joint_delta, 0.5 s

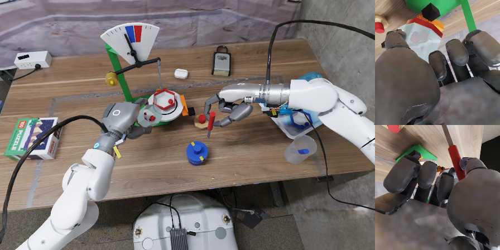R joints -47 -67 -17 -104 11 31 41, 429 -121 221, -30 55 -78, -88 -48 0, 12, tips -40 -154 232, -40 -175 233, -14 -136 142, 7 -136 145, 23 -141 130. L joints 63 50 30 -139 52 34 -13, 493 79 181, 40 -32 -86, 91 10 39, 59, tips -43 130 233, -43 205 234, -12 139 144, 10 141 147, 28 145 133. Camera 98 -4 788, 50 -7 -86, -13 -99 0

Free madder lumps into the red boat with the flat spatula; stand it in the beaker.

R500500500500500500500488t500501500i500500500m500500500l500500500 L356475640578741499430457t500500500i500500500r500500500
